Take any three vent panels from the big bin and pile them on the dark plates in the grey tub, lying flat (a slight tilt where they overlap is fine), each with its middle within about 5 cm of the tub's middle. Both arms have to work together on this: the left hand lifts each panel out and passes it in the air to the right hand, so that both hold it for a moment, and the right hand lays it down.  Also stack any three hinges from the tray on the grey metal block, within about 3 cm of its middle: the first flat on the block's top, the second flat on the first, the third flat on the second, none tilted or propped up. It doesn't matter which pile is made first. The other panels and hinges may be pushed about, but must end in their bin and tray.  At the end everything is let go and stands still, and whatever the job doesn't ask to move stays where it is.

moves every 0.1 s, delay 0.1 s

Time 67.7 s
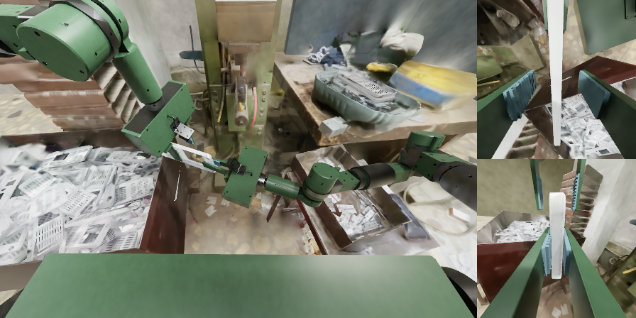C551 R476588325407500538537483591011e624589323 L463581329506599516463517409054e376512320 E500550

R517495493 L499475496
R532491490 L498473496
R543488488501500499490 L498472496
R553484492503502496490 L499478497
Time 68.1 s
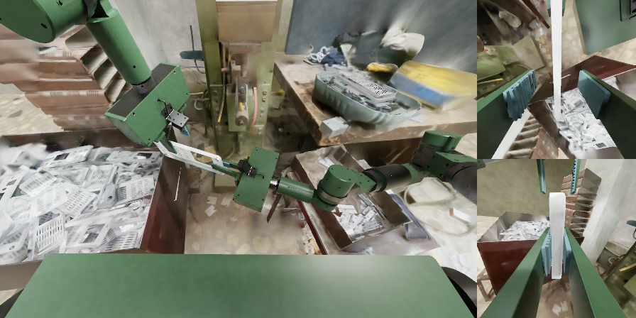C551 R486586321407500537537483591011e633585320 L462570327506599516463517409054e375507317 E500550

R560481498505503493490 L499484497
R562479502506504492490 L499492498
R562478504506504491490 L500497500
R562478504507504491490
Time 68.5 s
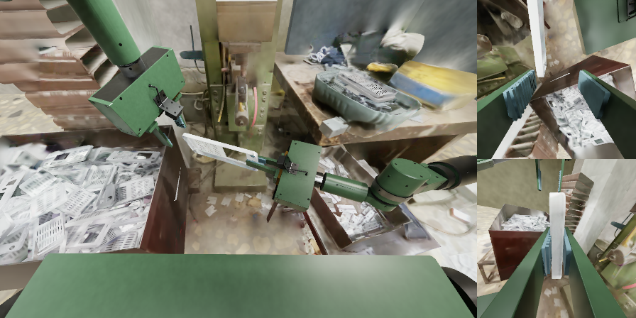C551 R510578319409507541538474589011e656565309 L461565326506598516463517409054e375504315 E500550

R562477504507505491490
R562477504506505492490
R562475504507504492490
R563475505507505492490
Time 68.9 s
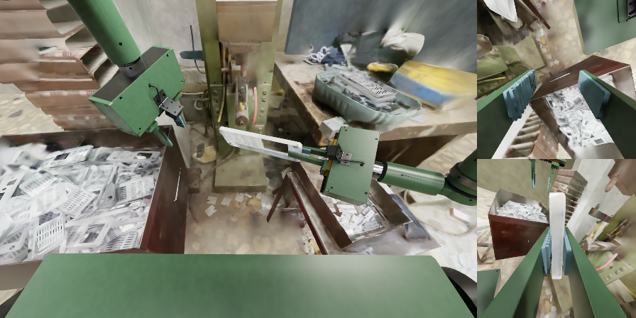C551 R535570319412515546537460584011e678539280 L461565327506598516463517409054e375504316 E500550

R562473506507505492490
R561473509508505492490
R567471514510505490490e484439403
R572471524511507487490e477445414
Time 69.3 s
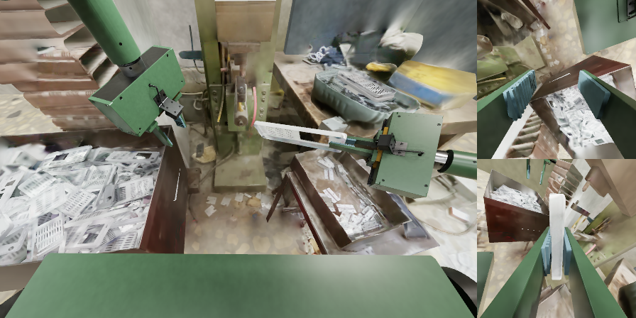C551 R557563321417522551535450579011e684518244 L461565327506599516463517409054e375504316 E500550

R571472530512508486490e474457434
R559479534512506485490
R550485538510506486490
R547488543510506486490
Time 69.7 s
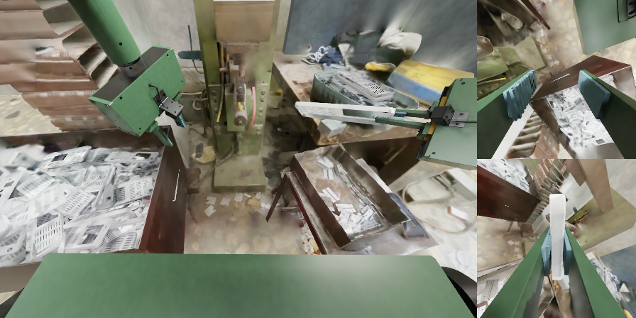C551 R584554334427528562531432567011e675501222 L461565327506599516463517409054e375504316 E500550

R544490545510506486490
R543491546509506486490
R543491547509506486490
R543491547509506486490
